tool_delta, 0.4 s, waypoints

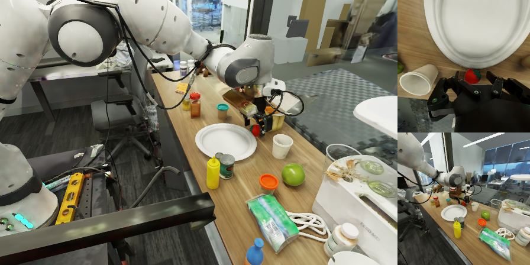R 211 483 676, 10 99 5, -48 1 88, 78. Camera 505, 0 59 81, 100 0 0

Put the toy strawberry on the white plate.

R493500503498497500481
